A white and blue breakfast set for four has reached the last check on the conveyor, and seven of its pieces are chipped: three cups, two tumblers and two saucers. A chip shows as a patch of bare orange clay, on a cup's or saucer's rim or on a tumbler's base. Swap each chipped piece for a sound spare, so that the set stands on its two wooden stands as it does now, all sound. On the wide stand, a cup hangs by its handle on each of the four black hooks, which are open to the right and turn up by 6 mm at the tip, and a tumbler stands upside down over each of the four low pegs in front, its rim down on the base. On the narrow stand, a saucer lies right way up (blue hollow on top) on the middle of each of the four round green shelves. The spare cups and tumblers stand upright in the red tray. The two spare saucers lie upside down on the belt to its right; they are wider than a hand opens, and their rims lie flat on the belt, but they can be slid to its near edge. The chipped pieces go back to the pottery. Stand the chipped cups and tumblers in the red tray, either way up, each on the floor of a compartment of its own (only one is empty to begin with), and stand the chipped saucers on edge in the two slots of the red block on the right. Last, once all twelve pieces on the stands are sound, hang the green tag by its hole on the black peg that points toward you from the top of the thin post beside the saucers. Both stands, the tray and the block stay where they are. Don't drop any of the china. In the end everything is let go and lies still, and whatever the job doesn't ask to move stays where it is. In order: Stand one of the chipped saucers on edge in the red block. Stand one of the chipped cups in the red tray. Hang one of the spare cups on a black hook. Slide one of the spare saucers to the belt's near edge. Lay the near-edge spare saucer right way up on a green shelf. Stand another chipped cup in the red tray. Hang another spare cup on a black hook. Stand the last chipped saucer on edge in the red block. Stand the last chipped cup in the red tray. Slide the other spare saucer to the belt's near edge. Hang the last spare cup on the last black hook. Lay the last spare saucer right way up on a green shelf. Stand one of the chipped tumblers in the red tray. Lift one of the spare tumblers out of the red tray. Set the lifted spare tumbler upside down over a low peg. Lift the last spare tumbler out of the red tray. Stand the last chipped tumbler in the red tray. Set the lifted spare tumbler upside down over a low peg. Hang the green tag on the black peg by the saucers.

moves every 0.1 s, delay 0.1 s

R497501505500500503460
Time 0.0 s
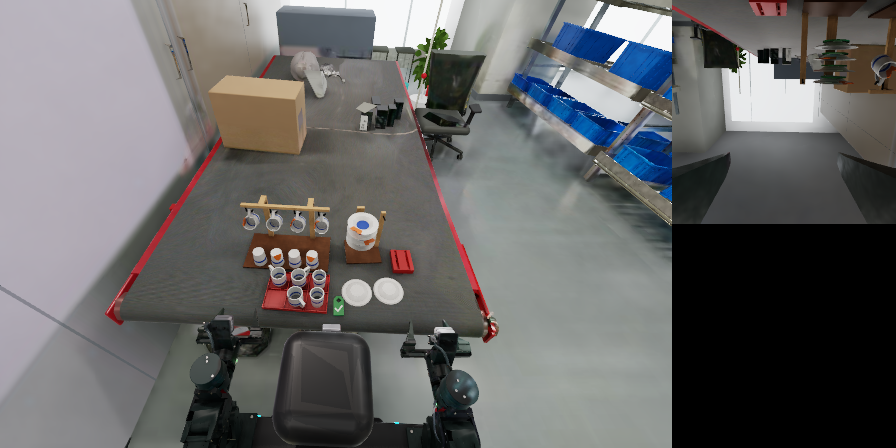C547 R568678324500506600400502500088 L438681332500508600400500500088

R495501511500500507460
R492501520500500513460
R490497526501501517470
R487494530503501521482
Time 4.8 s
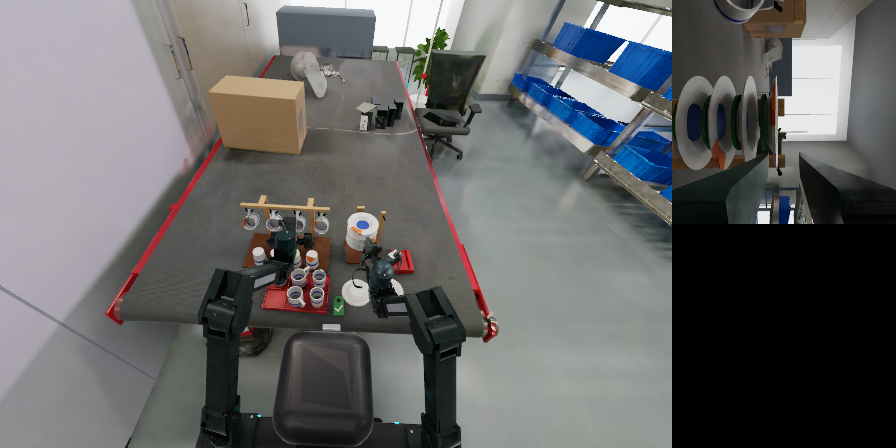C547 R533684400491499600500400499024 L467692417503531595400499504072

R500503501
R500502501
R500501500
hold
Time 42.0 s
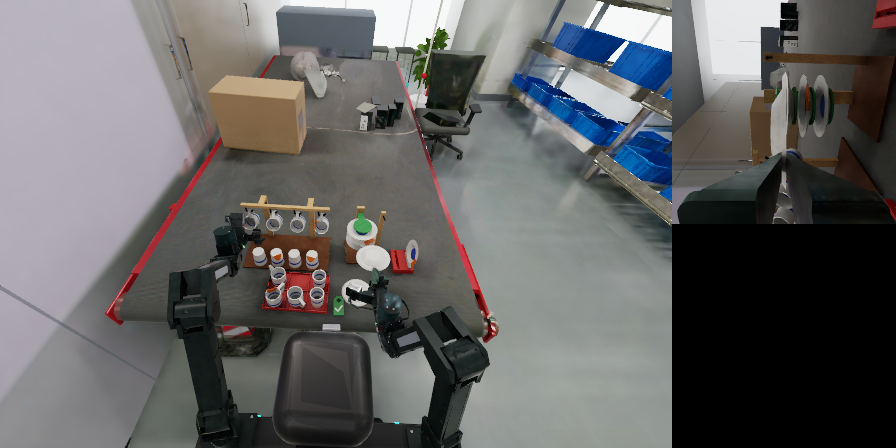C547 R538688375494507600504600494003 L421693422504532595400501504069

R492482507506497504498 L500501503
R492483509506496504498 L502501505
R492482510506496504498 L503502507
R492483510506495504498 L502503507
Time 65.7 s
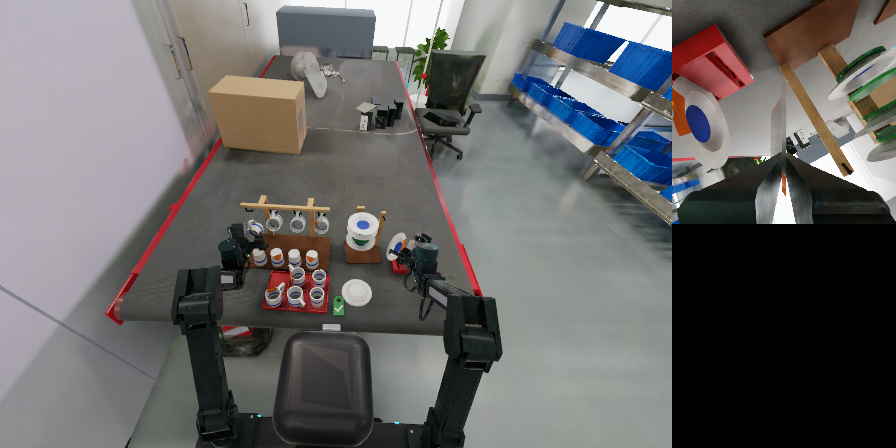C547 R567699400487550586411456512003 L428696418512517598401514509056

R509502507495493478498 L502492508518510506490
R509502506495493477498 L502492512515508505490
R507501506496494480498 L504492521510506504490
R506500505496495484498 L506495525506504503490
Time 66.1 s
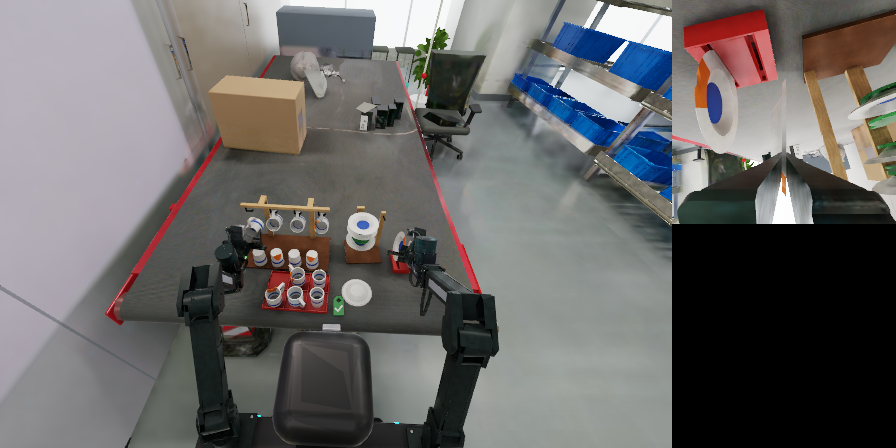C547 R570700403495559581401485504003 L427694424521498598402505521056

R505500504497496488498 L505499521503503502490
R504503503498497491498 L506504517
R503506502499498493498 L503505515
R503506502499499495498 L502503513
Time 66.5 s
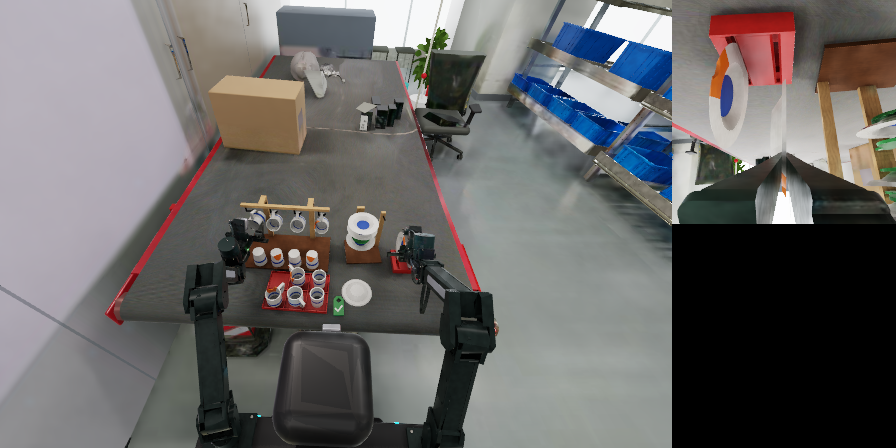C547 R571702403498562578400497500003 L428693432522496597403504522056

R502503503500499496498 L503503511
R502503503501500497498 L503503509
R501503503 L503504507
R501503503 L502504506
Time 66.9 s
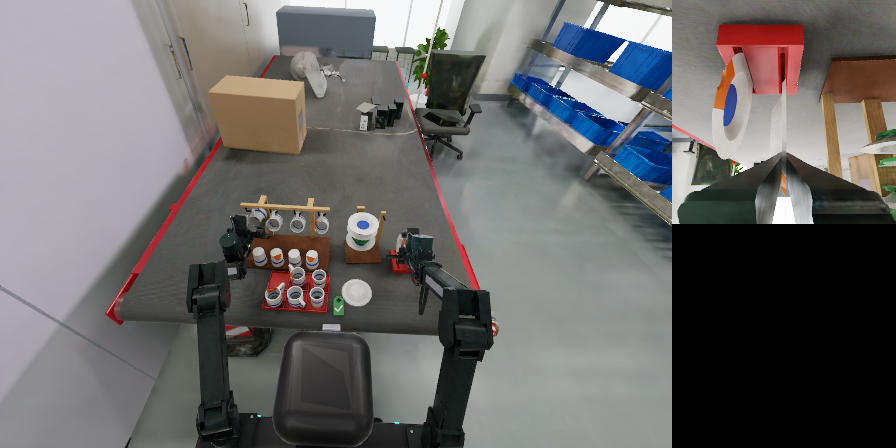C547 R572704404499563578400500499003 L428693435523496597403504523056

R501506501 L502503507
R501505501 L502503506
R501501501 L502503503
R501498502 L502503501
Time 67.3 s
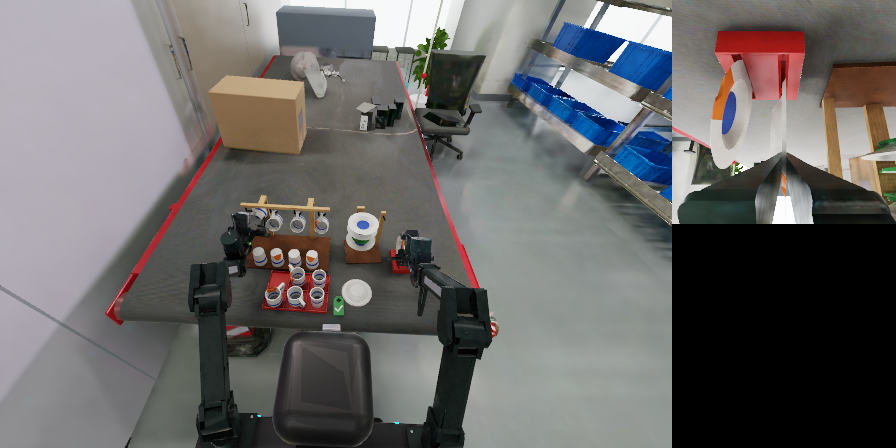C547 R572707404500563578400500499003 L428693437522496597403504523056

R501497502 L502503500
R501497501 L502503500
R501497501 L502503500
R501498501 L502501500
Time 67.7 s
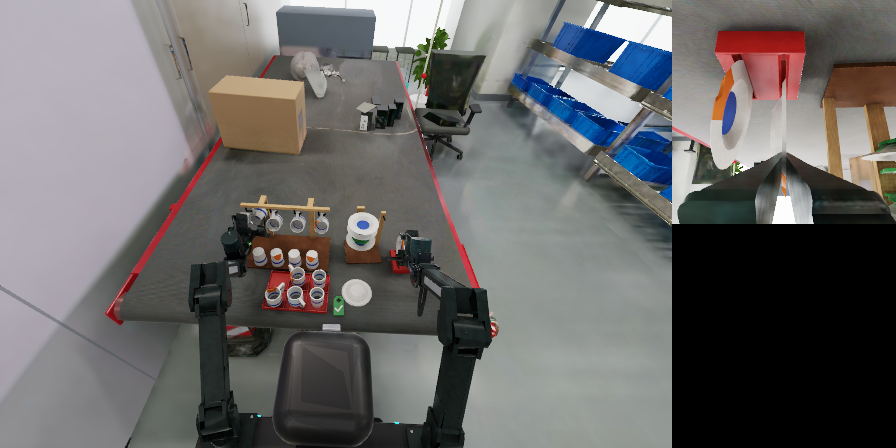C547 R572707404500562578400500500003 L428694437522497597403504523056

R500498501
L501498500
hold
hold
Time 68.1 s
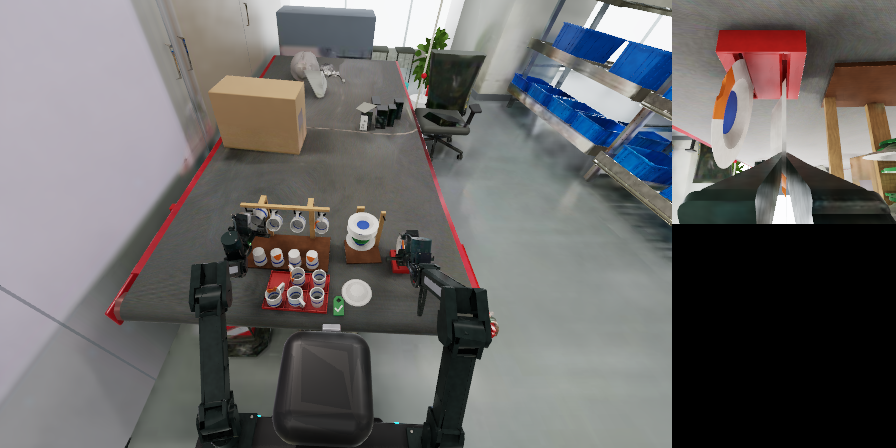C547 R572707404500562578400501500003 L428694438523496597403503523056

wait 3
L497500500
L494500500500499500490
L492501499
L490501499500498500490
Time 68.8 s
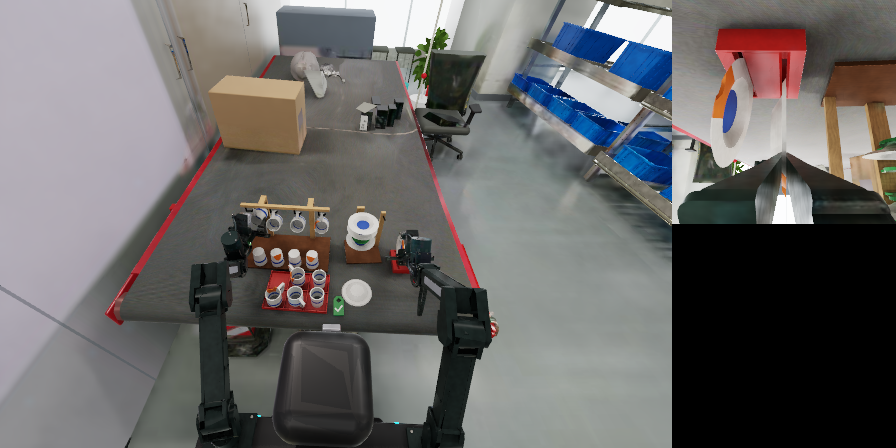C547 R572707404500562578400501500003 L428694438523496597403503523056

L490501499
L493501499
L494500499499498500490
L493500499
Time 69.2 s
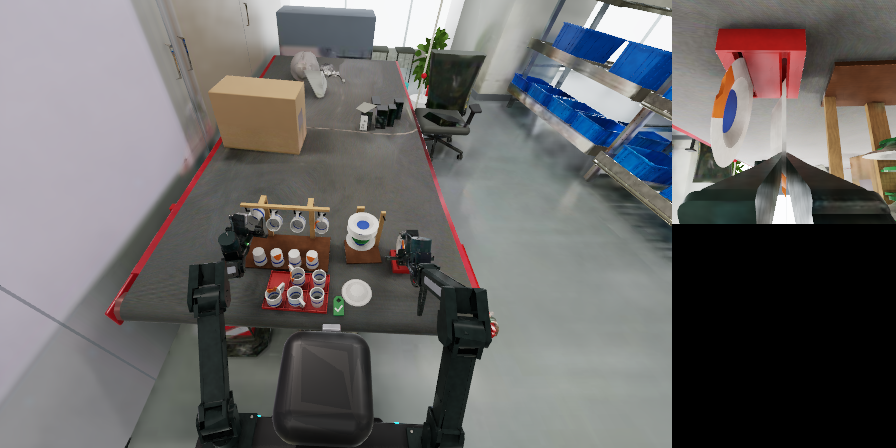C547 R572707404500562578400501500003 L426694437522496597403503522056

L493501499
L492500499
L491500499500498500490
L494500499
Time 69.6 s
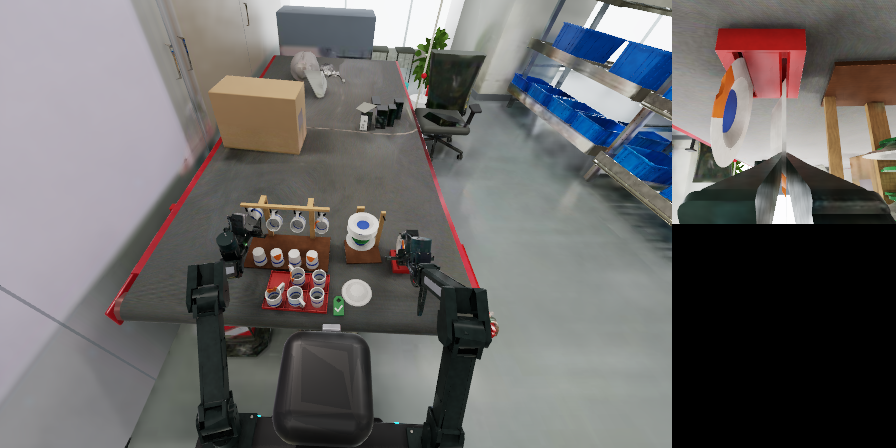C547 R572706404500562578400501500003 L423694437521496598402503521056

L497500500
L499500499497498500490
L499499498494497501490
L497500496490496502490
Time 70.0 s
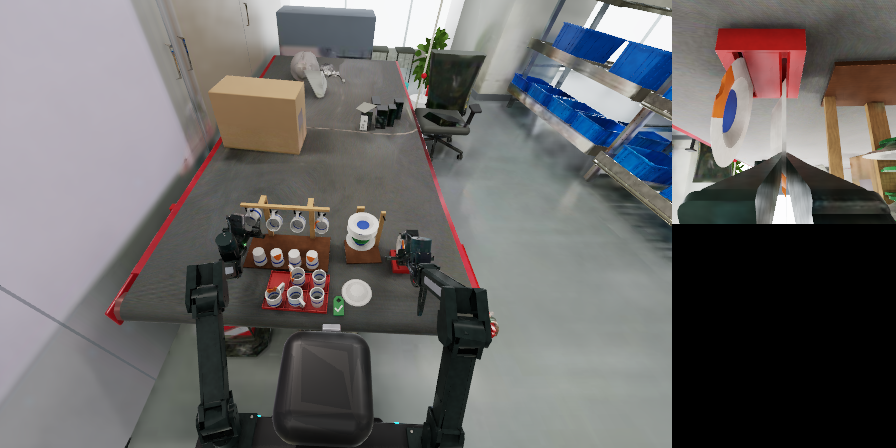C547 R572706404500562578400501500003 L422695437519500598402503519056

L498497496489495502490
L498500495488495502490
L498503495488495502490
L497504495488494502490
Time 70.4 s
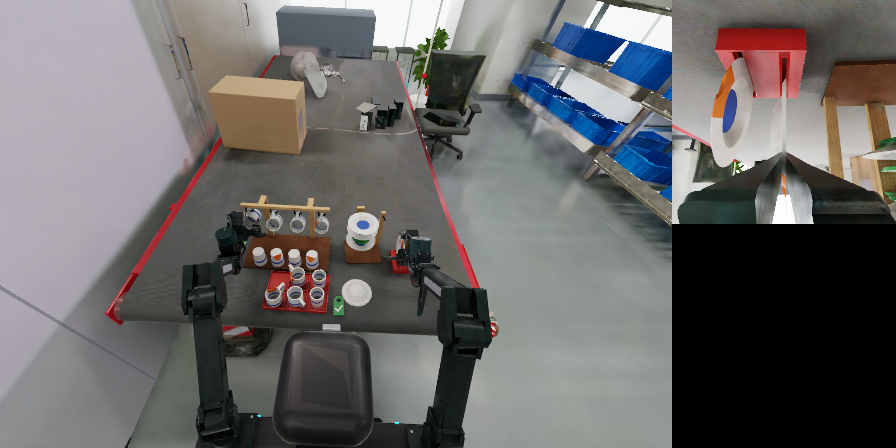C547 R572706404500562579400501500003 L422695435514513598401502514056

L497504496488494502490
L498503496489494502490
L498502496489495502490
L498502496491496502490
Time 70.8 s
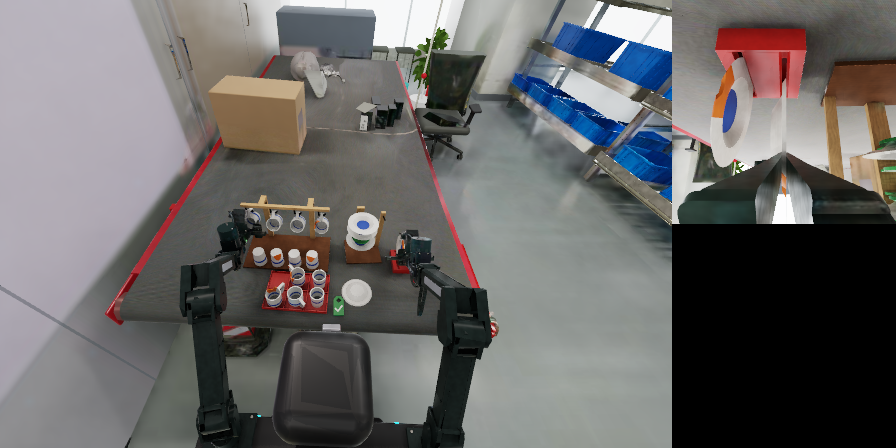C547 R572706404500562579400501500003 L422697434507527596400501507056

L498502496493496501490
L498502497495497501490
L499502497497499500490
L498502497
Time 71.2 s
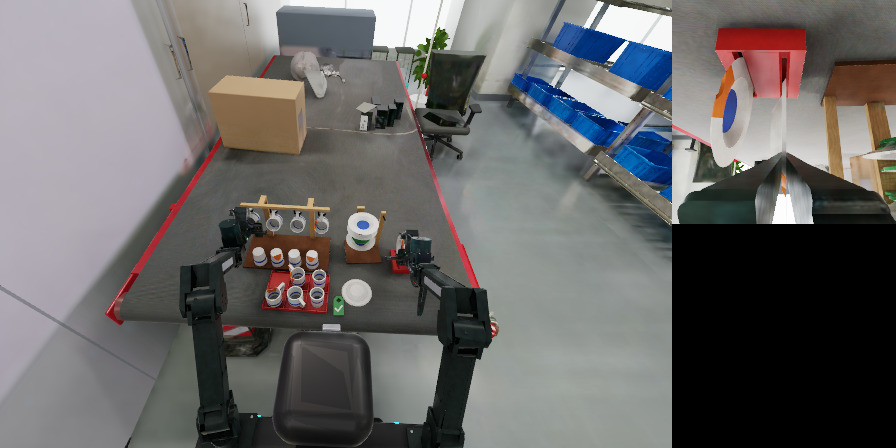C547 R572706404500562579400501500003 L421697434505531595400500505056

L498501498
L499501498
L500502498
L500502498
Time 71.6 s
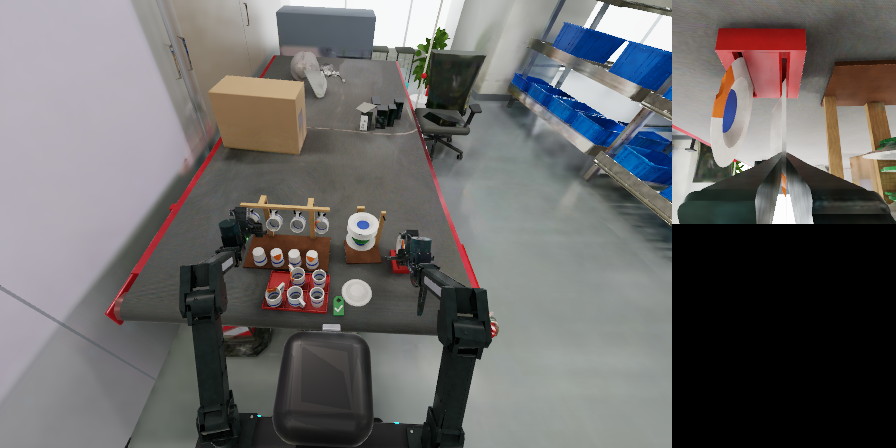C547 R572706404500562579400501500003 L421696433505532595400500505056

L499502499
L500500500
L500500500
hold
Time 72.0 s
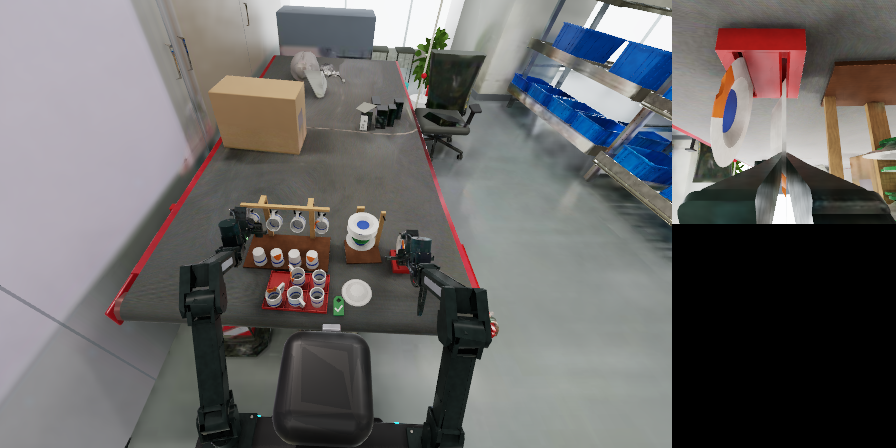C547 R572706404500562579400501500003 L422696433505532595400500505056

hold
hold
L500500500500500500515
L500500500501500500515
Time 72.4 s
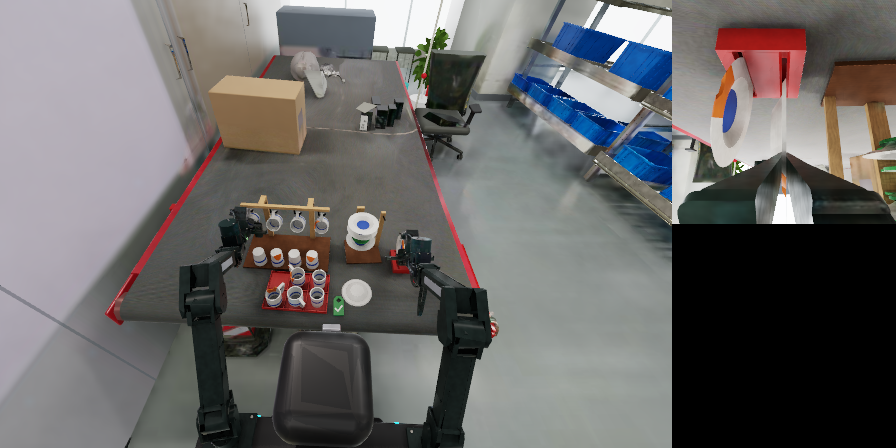C547 R572706404500562579400501500003 L422697433505533594400500505058

L500500500501500500511
L499497501
L500497502
L500497501
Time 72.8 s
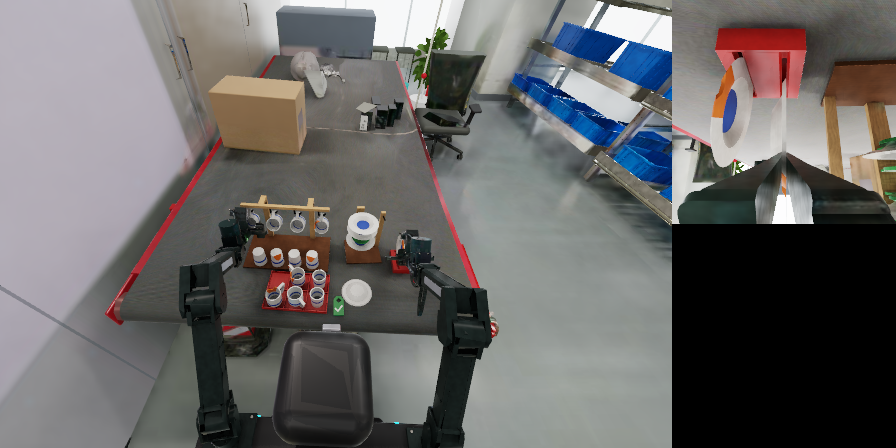C547 R572706404500562578400501500003 L422697433505533594400500505069

L500498501
L499497492
L497495483
L499491477
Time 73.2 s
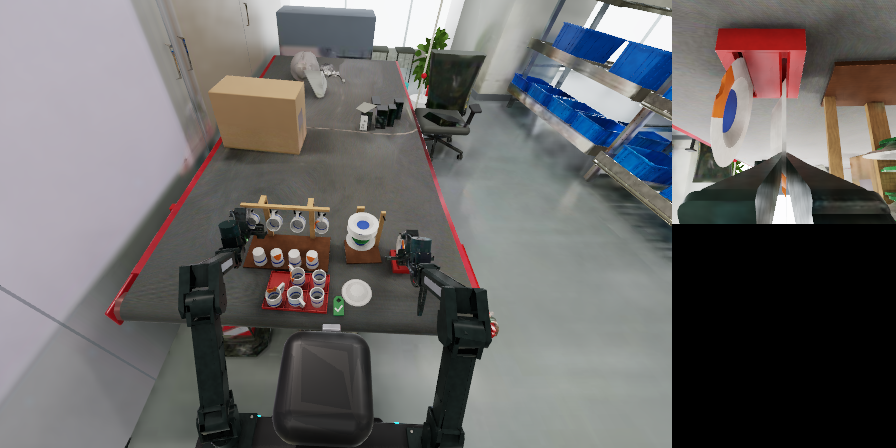C547 R572706404500562578400501500003 L421697431505533594400500505069

L502487476
L518488483
L532490491
L530494496
